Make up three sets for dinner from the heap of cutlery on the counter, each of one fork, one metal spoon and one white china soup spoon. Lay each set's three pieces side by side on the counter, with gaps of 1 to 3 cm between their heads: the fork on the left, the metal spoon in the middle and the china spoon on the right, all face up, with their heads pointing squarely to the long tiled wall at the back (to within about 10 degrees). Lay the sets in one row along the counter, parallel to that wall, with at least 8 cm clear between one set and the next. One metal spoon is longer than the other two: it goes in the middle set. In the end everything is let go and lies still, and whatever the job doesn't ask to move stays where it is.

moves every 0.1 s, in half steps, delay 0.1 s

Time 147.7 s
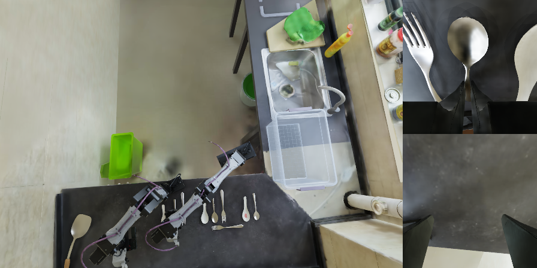C580 R405806171508596473402503478086 L462836195504600499400504492006

L504504500499498497527
L504504500501498498527
L504504502501500498520
hold
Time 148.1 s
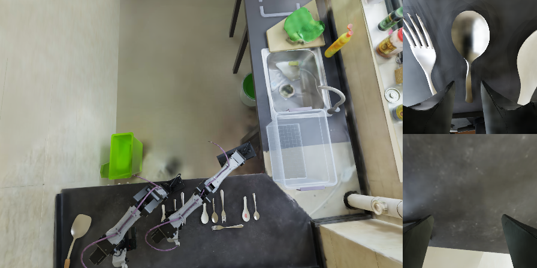C580 R405806171508596473402503478086 L463836194505600498401505490032

hold
hold
hold
hold
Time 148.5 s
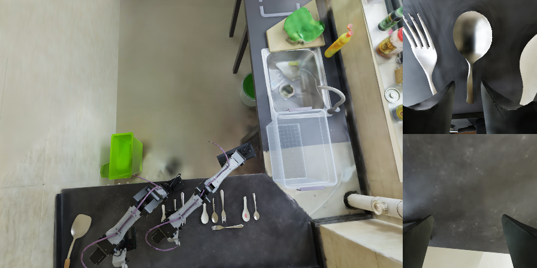C580 R405806171508596473402503478086 L463837195506600499401506490032

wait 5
L502490501
L504484500
L504458500496500505500
L505434498494500508500
L516414494490510511494
L521396484484518515494
L544410477484532515500
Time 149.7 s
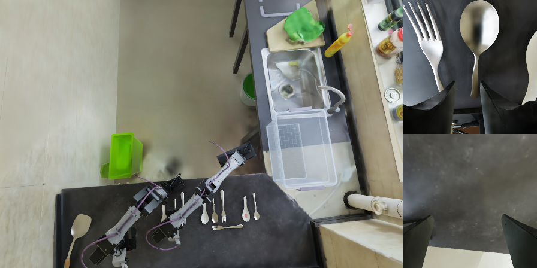C580 R405806171508596473402503478086 L465833196506600499400506493028

L563432471486542511500
L587454467488548506500
L593464463489552504500
L594464467489556504500
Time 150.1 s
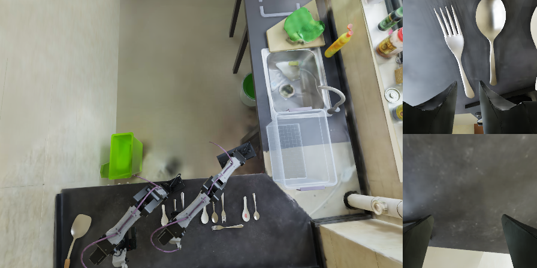C580 R405806171508596473402503478086 L473827193499600492401500511027

L588458469488558506500
L586456468488560506500
L585456468488560507500
L585460468488560507500
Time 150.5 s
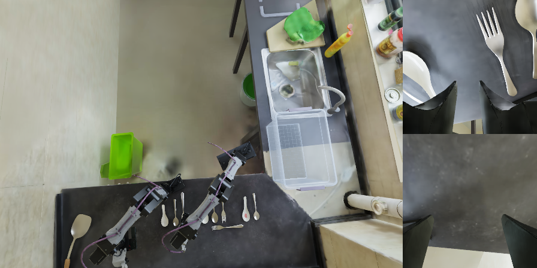C580 R405806171508596473402503478086 L487825189496599490407500536027

L585462470488560507500
L584462469488560510500
L581462470488562510500
L581462470488562510500
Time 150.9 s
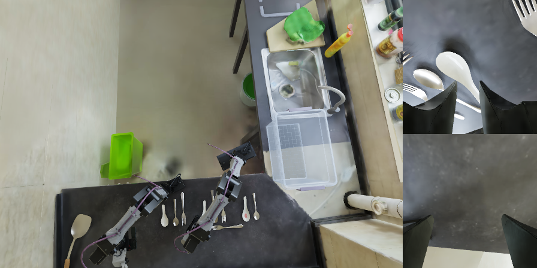C580 R405806171508596473402503478086 L501823185490599489420499560027

L579464469488562512500
L577466469487562514500
L577466469487562514500
L575464470489562514500
